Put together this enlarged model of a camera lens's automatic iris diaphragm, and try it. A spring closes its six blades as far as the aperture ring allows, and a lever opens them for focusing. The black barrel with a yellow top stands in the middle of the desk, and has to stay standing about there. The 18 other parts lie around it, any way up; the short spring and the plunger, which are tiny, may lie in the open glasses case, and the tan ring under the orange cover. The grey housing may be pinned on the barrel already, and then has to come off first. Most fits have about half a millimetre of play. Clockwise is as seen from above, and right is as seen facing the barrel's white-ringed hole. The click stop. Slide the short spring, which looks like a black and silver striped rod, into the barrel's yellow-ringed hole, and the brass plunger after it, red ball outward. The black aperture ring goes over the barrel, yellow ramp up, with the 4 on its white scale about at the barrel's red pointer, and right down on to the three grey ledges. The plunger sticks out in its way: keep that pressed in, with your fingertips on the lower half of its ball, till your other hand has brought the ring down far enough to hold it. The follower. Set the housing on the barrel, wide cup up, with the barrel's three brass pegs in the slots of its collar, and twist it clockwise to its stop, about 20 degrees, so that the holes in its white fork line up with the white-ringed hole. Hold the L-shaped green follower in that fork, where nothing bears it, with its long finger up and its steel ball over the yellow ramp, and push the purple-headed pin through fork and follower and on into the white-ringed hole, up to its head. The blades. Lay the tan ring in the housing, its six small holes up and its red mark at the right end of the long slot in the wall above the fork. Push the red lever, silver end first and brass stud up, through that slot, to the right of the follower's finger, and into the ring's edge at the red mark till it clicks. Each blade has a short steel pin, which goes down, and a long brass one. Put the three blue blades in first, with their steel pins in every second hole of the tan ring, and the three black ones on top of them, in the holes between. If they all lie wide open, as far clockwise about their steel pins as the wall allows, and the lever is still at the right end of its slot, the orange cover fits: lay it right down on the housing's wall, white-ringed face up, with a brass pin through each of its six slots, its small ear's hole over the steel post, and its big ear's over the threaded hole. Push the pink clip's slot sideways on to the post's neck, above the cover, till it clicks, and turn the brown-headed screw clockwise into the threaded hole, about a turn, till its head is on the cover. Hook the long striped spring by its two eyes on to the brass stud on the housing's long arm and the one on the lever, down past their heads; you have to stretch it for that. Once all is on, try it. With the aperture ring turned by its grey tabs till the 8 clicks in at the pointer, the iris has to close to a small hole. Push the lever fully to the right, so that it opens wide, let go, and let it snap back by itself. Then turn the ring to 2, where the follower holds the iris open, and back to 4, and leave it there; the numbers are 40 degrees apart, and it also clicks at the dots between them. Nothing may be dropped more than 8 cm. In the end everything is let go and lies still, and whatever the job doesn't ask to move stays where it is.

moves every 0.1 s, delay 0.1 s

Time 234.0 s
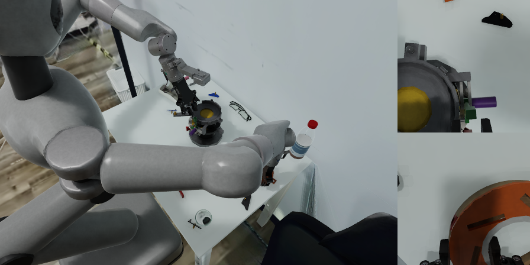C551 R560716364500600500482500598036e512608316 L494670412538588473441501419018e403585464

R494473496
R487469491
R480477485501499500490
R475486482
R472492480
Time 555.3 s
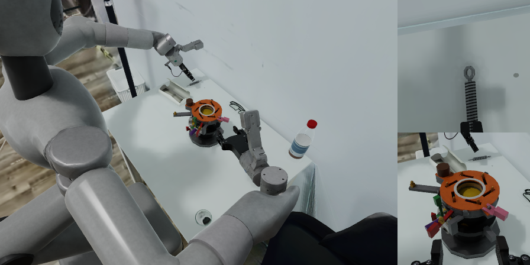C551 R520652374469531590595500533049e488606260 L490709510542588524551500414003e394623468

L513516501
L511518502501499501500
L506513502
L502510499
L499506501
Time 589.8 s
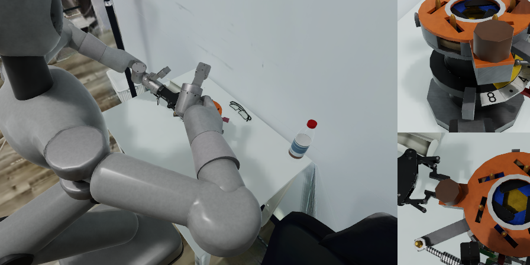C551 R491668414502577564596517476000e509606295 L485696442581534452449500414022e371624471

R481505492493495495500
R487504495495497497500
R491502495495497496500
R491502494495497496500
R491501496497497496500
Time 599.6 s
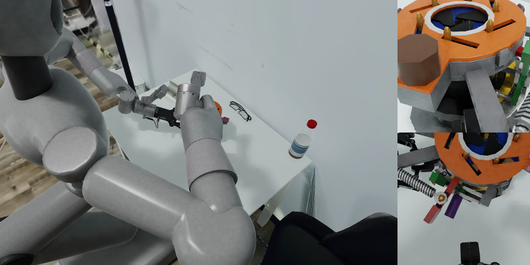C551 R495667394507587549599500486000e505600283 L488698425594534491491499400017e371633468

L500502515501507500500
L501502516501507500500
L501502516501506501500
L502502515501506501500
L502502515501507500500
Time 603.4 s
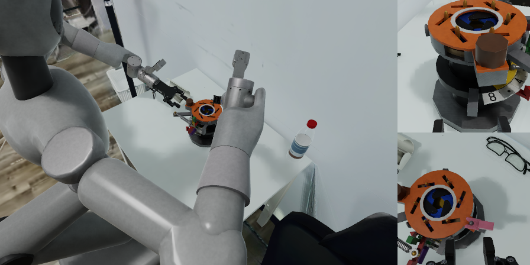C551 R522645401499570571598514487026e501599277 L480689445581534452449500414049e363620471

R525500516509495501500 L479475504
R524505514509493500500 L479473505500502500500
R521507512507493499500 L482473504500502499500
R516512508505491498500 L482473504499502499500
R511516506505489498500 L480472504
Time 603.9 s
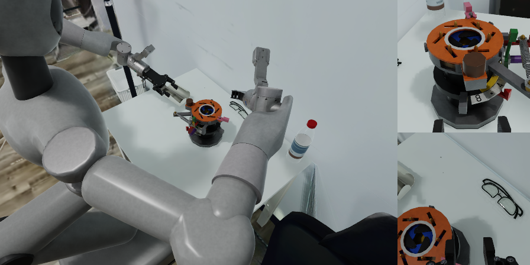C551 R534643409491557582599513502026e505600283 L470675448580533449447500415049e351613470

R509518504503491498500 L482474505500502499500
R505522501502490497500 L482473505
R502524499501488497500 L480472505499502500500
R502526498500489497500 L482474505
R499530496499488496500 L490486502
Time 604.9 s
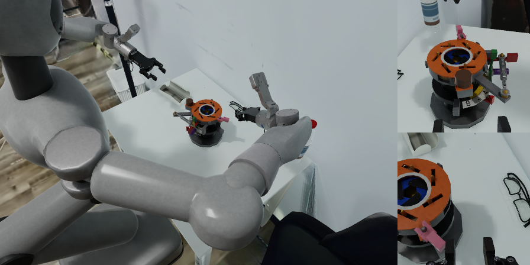C551 R536665406466556575591500542026e510606297 L460658452579531447445500417049e338608465

R489537493496491498500 L499501497
R488538494496491498500 L499501497
R488535495496492499500 L499501497
R492525497497495500500 L499501497
R491520501498497500500 L499501498
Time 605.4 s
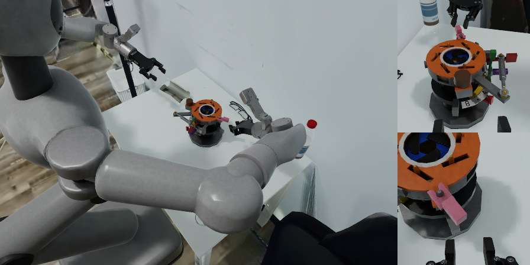C551 R531681404457562566584499555026e511610304 L459658452579531447444499417049e338608465

R492519503498498499500
R491518503498497500500
R493515503
R494514502
R495512501
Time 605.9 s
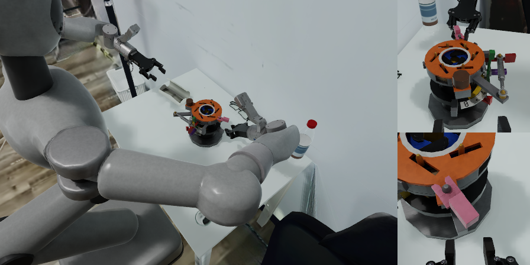C551 R528688405455563563582500558026e511613307 L459658452579531447444499417049e338608465

R496510500499499500500
R496509501
R496509501499499500500
R496509501
R497508500499499499500
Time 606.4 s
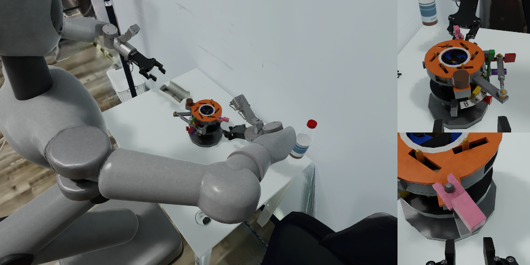C551 R527691406455563563581500558026e511614309 L459658452579531447444499417049e338608465

R498506499
R497503499
R497503500
R498503499
R499502499
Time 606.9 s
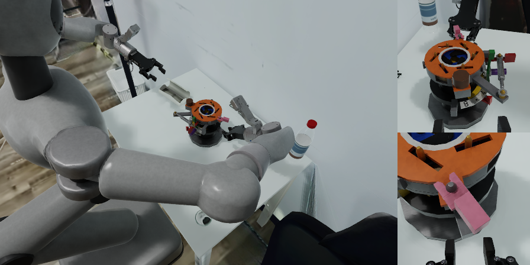C551 R526692406455564562581499559026e511615310 L459659452579531447444499417049e338608465

R499502499
R499503499
R499503499
R499502499
R499502499
R499503499
R499503499
R499502499
R494510505
R489519511499500501500
R486520511498499501494
R488516509499499501494
R491509502499502500492
R492506496499504500495
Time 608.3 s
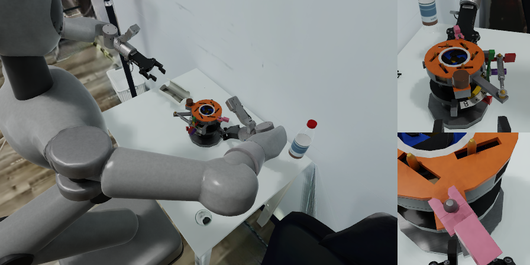C551 R522698411455564562581500558021e511617313 L459659452579531447444499417049e338608465

R493503491500504501500
R493502490500503501500
R492503490499502500500
R492503491499502500500
R491502491499502501500
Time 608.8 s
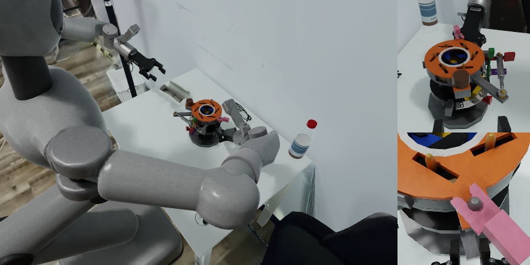C551 R520699409460564566585500552018e511616306 L459659452579531447444499417049e338608465

R491502491499502501500
R491503492499502500500
R490503492499502500500
R489503493499502501500
R489502493499502501500
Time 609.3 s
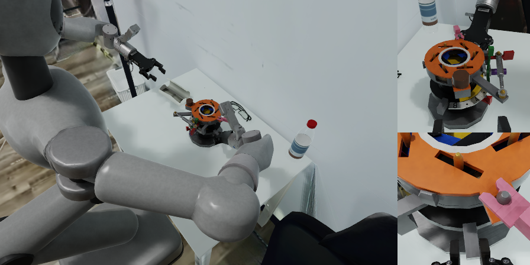C551 R516699406463564567588500548018e510614300 L459659452579531447444499417049e338608465

R488502494499502500500
R487502494499502500500
R490502496
R491503496500500501500
R491503497
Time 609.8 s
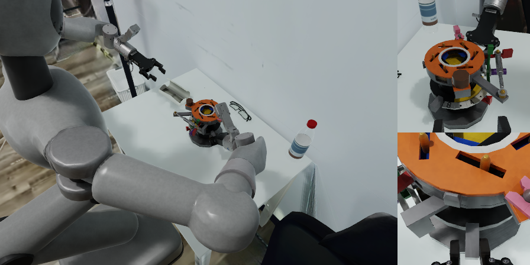C551 R513699405467565569590500544018e509613296 L459659452579531447444499417049e338608465

R489503496499501501500
R488503496499502501500
R488502497499503502500
R488503497499502502500
R489503497
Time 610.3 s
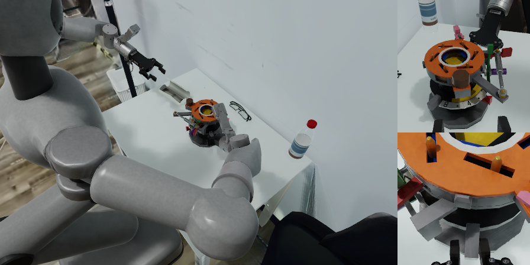C551 R511698404471565571592500538018e508613293 L459659452579531447444499417049e338608465

R491503497
R492503498
R493503498
R493503498
R493503498
R493503498
R493503498
R493503498
R495502499
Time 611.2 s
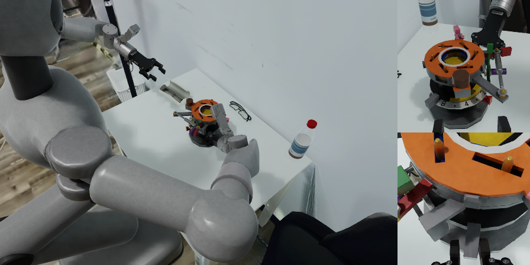C551 R510699404471565570592500538018e508613292 L459659452579531447444499417049e338608465

R496502499
R497502499
R497502499
R497502499
R497501499
R497501499
R497501500
R498501500
R498501500
R498501500
R498501500
R498501500
R501501500500497500500
R506501501500495500500
R511501502500496499500
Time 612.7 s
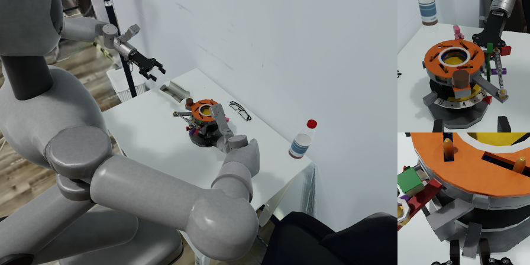C551 R509699403467564569591501542018e508613293 L459659452579531447444499417049e338608465

R514500503500498499500
R516498504501499499500
R517498505501499498500
R518498505501499498500
R517497506
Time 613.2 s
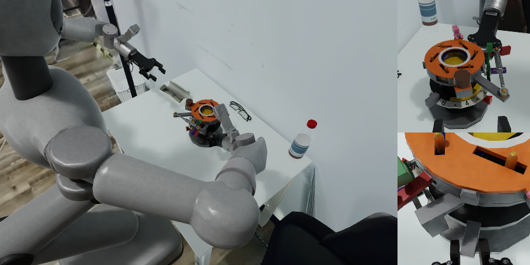C551 R511700404461564566587502549018e509614298 L459659452579531447444499417049e338608465

R517497507501499498500
R516497507
R516497508501499499500
R515496508501499499500
R515496509501499498500
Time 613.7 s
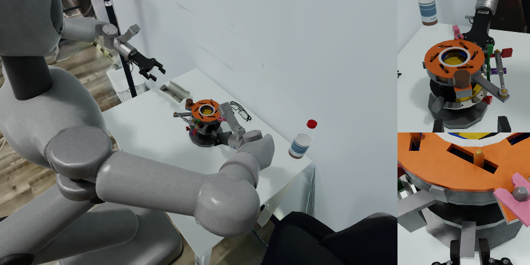C551 R515700406458565564585503553018e510615303 L459659452579531447444499417049e338608465

R514496509501499498500
R512496507
R511496507502500499500
R511496507
R512497508501500499500
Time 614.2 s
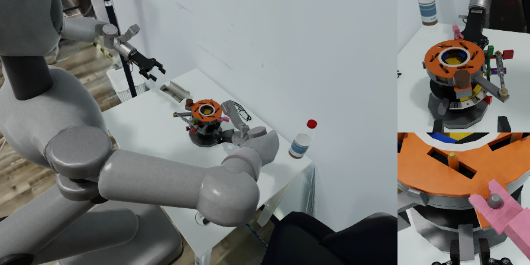C551 R518700408456565562583502556018e511616308 L459659452579531447444499417049e338608465

R511497507501499499500
R511496508501498499500
R511496508501498499500
R510496507
R508496505
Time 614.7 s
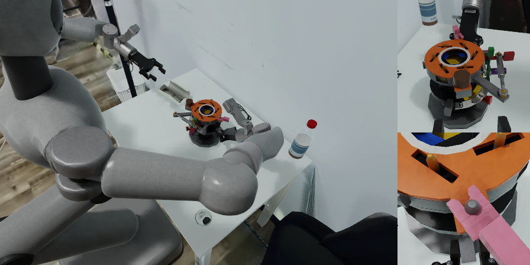C551 R520700410452565560580503560018e511618314 L459659452579531447444499417049e338608465

R507496503
R508496503
R508496503
R507496503
R507496502
R507496502
R508496502
R509496502
R509496502
R509496502
R508496502
R507496501501504498500
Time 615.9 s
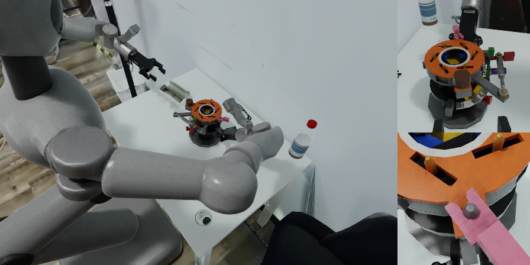C551 R520700411452564560579503561018e511618314 L459659452579531447444499417049e338608465

R505497499501506498500
R503497498501506499500
R503498497501506499500
R503497497501507499500
R502497496500507500500
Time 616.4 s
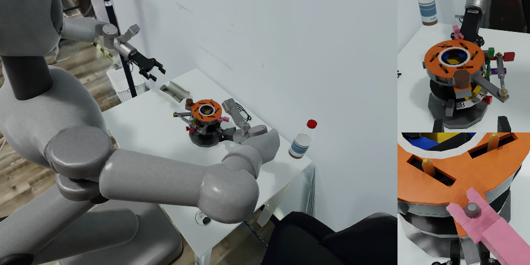C551 R520700410459564564585501553018e511617309 L459659452579531447444499417049e338608465

R503498497500504500500
R504498498
R504498499
R504498500
R504499500
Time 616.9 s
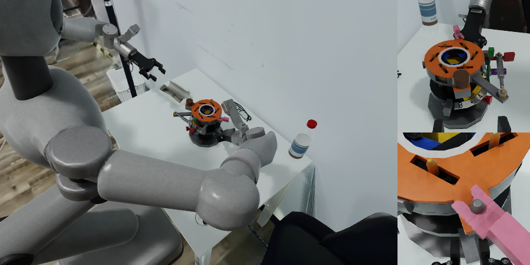C551 R519700409461564566587502550018e511616306 L459659452579531447444499417049e338608465

R504499500
R504499500
R504499500
R504499500
R504498500
R503498500
R502499500
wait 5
R502500501500498500500
R503500503500495500500
R503500505500494500500
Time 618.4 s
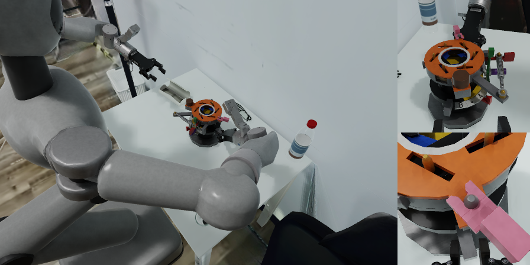C551 R520699409460564565586501551018e511616307 L459659452579531447444499417049e338608465

R502501505500494500500
R502501505500494500500
R502501505500495500500
R501500505500495500500
R500500505500494500500
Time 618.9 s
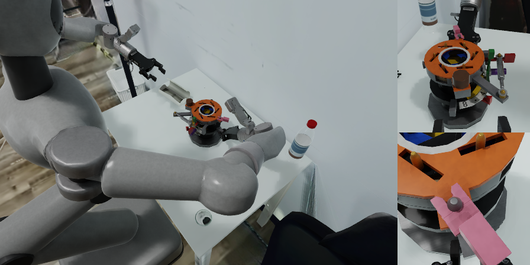C551 R522699411454565561580501560018e511618314 L459659452579531447444499417049e338608465

R500500504500496500500
R499500503
R498501502
R498500502
R498500501
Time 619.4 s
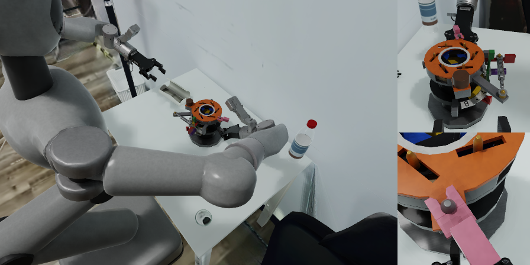C551 R523699411452565559577501563018e510618318 L459659452579531447444499417049e338608465

R498500501
R498500501
R498500501
R498500501
R498500501
R498500501
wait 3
R498500499500502500500
R498500498500504500500
R499500496500505500500
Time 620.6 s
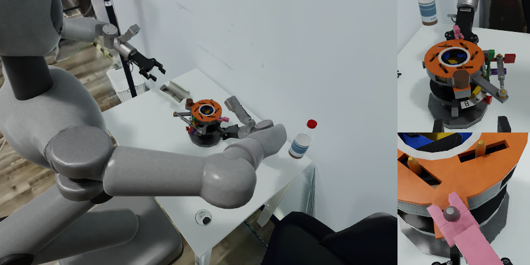C551 R522699412452564560578501562018e510618317 L459659452579531447444499417050e338608465

R499500495500505500500
R499500494500504500500
R499500494500504500500
R500500496
R500501497
